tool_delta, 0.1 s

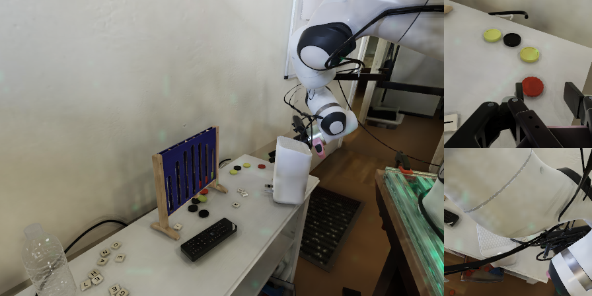R 212 467 928, -83 54 13, 15 -2 99, 49. Camera 515, 0 42 91, 100 0 0

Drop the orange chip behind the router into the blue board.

R495495502502506502499
